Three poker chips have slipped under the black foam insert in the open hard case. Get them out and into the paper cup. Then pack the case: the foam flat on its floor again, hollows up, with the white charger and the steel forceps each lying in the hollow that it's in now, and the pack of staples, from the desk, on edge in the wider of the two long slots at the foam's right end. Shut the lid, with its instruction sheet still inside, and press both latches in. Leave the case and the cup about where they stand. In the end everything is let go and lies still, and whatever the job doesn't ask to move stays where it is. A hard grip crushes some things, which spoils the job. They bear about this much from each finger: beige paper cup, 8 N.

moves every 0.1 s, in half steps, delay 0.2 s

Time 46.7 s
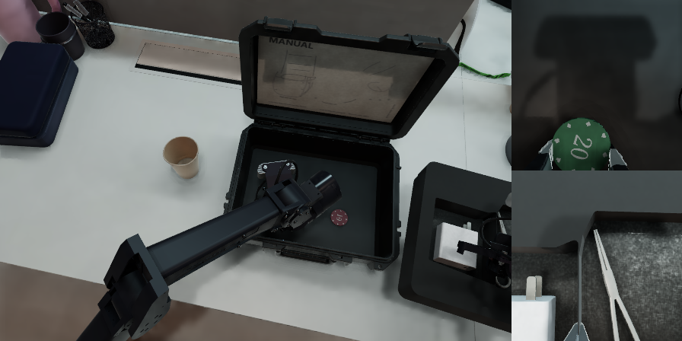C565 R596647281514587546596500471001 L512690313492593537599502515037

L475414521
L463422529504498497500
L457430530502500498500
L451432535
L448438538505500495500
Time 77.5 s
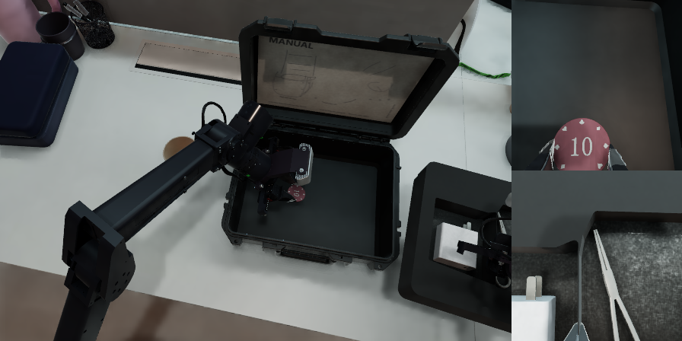C565 R596647281514587546596500471001 L518676318566574487488493401036

L438450529502468514500
L438452529502468514500
L436454530502466514500
L436454530502466514500
L436454530502468514500
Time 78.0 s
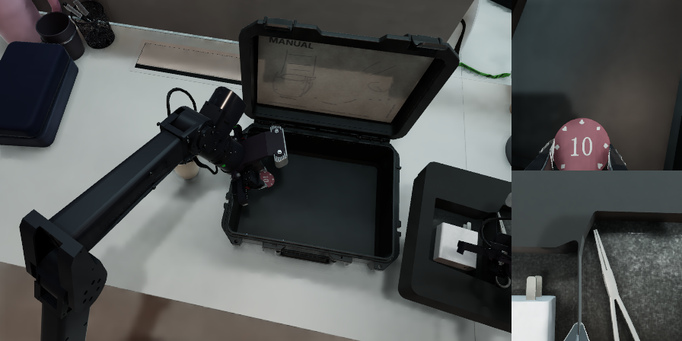C565 R596647281514587546596500471001 L503671324555584500512492401036

L436454530502468514500
L436454530502468514500
L436458528502470512500
L434460526500472512500
L432466526500474510500
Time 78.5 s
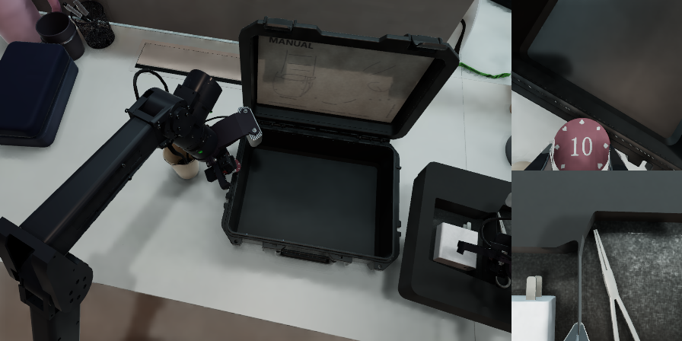C565 R596647281514587546596500471001 L486666330537592510538495408036

L434472528500474510500
L439482525497478509500
L451484521497484505500
L460484517498488502500
L480484512502494500500
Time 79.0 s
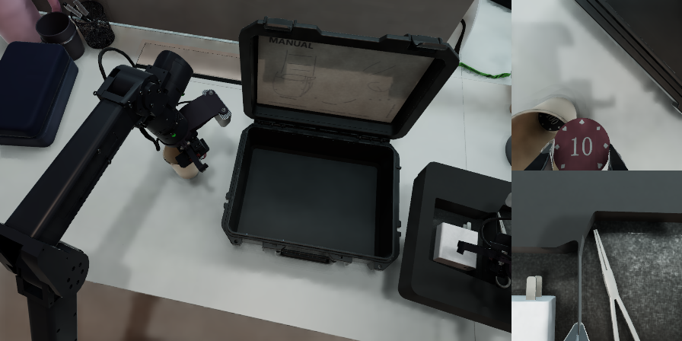C565 R596647281514587546596500471001 L467663335521597512557498418036

L486484511504494497500
L488482514504494497500
L486484515504494497500
L486486513504494497500
L490484512504496497500
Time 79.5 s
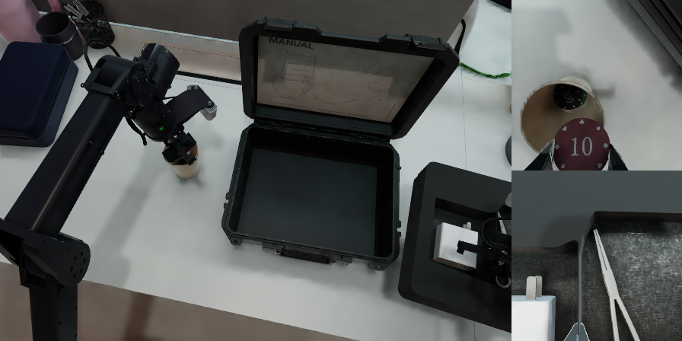C565 R596647281514588546596500471001 L461662336516598510561498421036

L492484514506496497500
L492486512504496497500
L492484514503496495500
L498486511505496495500
L503486508505498495500
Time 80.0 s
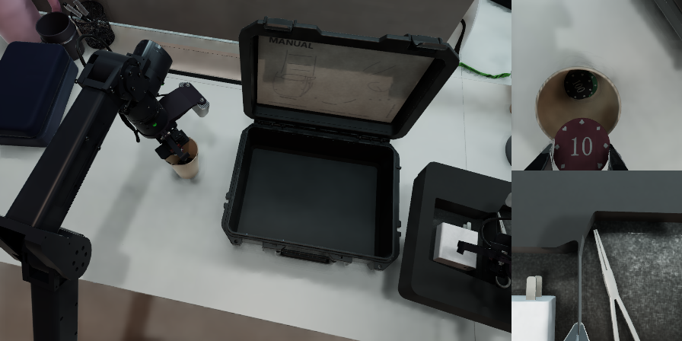C565 R596647281514588546596500471001 L458662337514599509563498423036

L508484509507500495500
L508480509509500492500
L508484509507500493500
L510480510509500492500
L509482506507500493500
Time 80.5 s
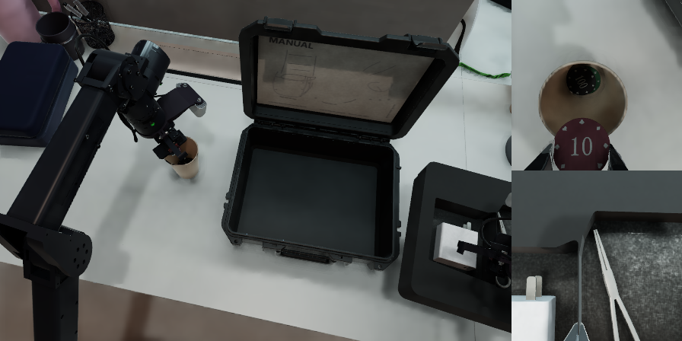C565 R596647281514588546596500471001 L456663338513599508564498424036

L505488505
L502496502
hold
hold
hold
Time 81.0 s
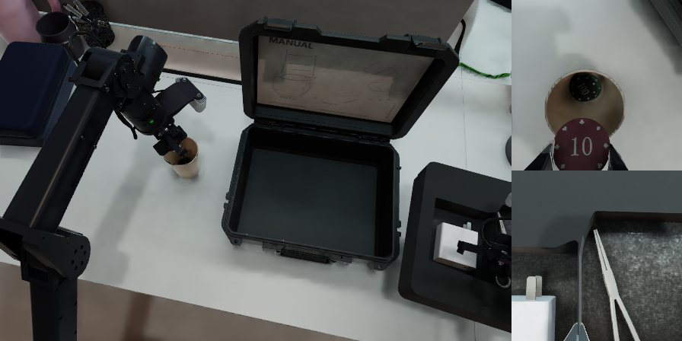C565 R596647281514588546596500471001 L457661339516598511564499423036

hold
L502522502
L507542503
L507534507
L508526509
L507526507
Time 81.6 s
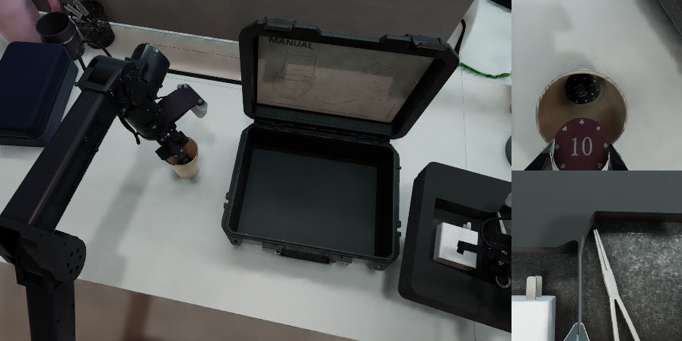C565 R596647281514588546596500471001 L457666338516598510565498424036

L507530505
L507518505
L505512505
L505512503
L504516501
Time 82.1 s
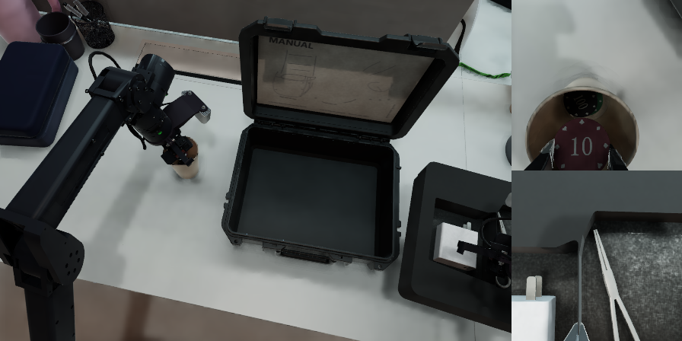C565 R596647281514588546596500471001 L458672340516598511565498424036

L507516503
L507514503
L505514503
L502512502
L502506502500502502514
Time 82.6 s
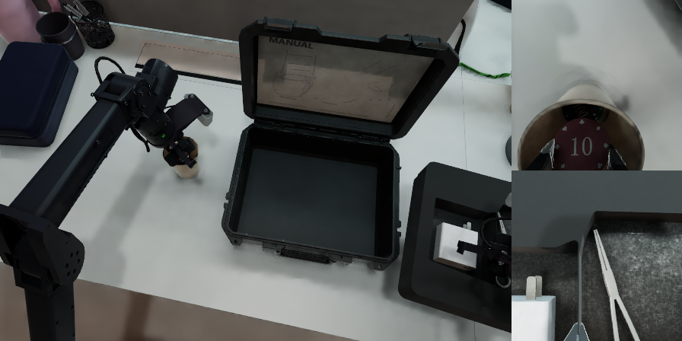C565 R596647281514588546596500471001 L459675340516598512565498424036

L502504500500502502507
L502504500
L502504500
hold
hold
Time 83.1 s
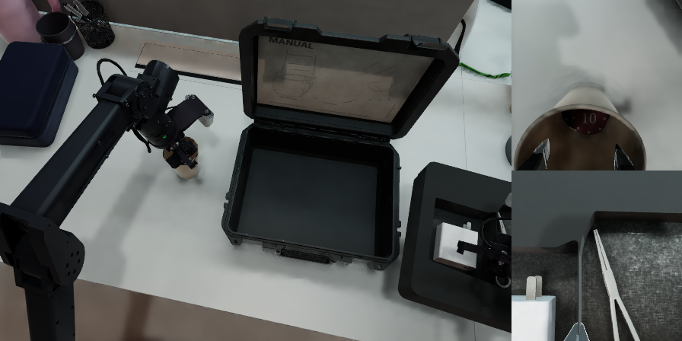C565 R596647281514588546596500471001 L459676340516598512565498424044

hold
hold
hold
hold
hold
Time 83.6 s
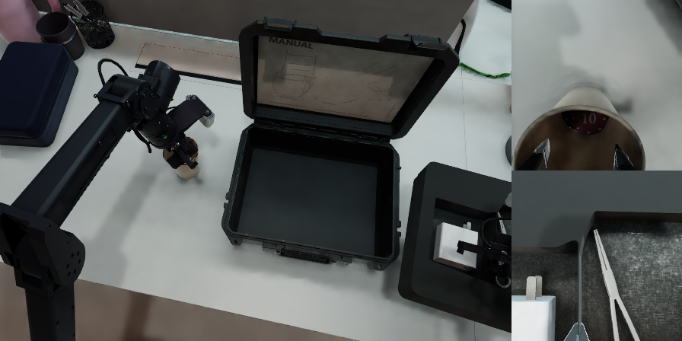C565 R596647281514588546596500471001 L459676340516598512564499424044

R474502513500498500500 L498486498
R450502527 L493468495
R433502536500496502500 L493458493
R438500538 L492456491
R443498535502502500500 L490456490
R443498535502502500500 L488458490
R442498537502500498500 L490476492
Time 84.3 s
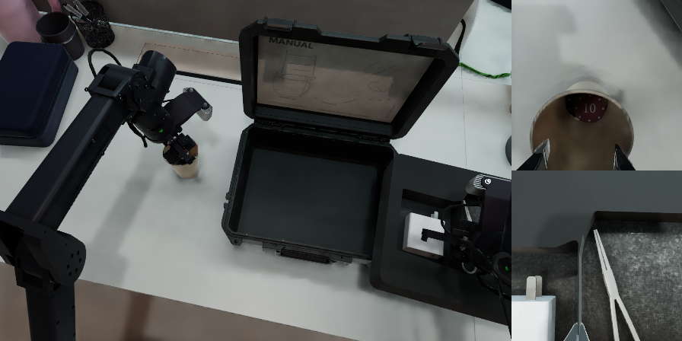C565 R581648289512588546597500475001 L459667340516598513564500424044

R442498537 L495492493
R441500535502502498500 L497500494
R443500535502502500500
R443500535
R445498532502502498500
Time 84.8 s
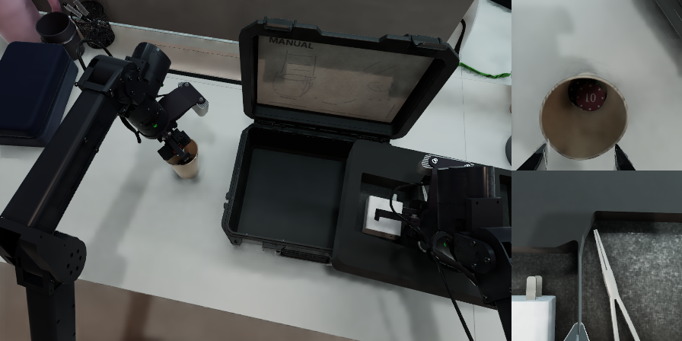C565 R567649296511588546598500478001 L458664339516598512565499424044

R443500533501500496500
R445500532
R445500532499500496500
R446500530
R446500530
